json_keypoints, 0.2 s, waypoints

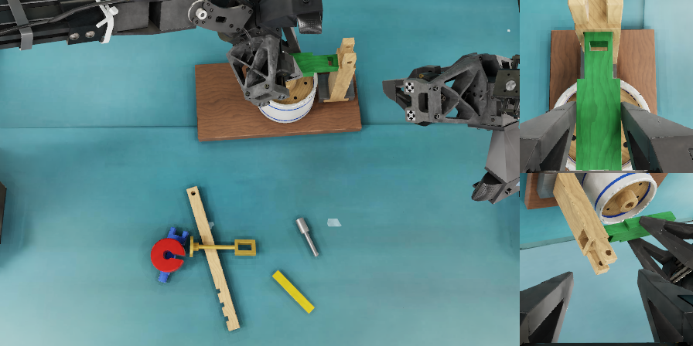R 136 -173 197, 37 59 -72, -41 80 44, 42. L 199 -44 127, 4 -60 -80, -100 -8 0, 30. Camera -157 4 837, 27 0 -96, 0 -100 0
{"right": {"points": [91.5, -244.3, 282.6, 148.6, -197.9, 182.9, 123.2, -148.8, 210.3]}, "left": {"points": [193.7, 27.6, 223.0, 174.4, -46.4, 127.2, 223.8, -42.6, 127.1]}}

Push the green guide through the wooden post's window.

{"right": {"points": [91.8, -243.8, 282.6, 149.2, -197.6, 182.8, 123.8, -147.7, 211.0]}, "left": {"points": [194.1, 18.5, 223.6, 188.9, -53.7, 127.3, 208.9, -52.1, 127.1]}}
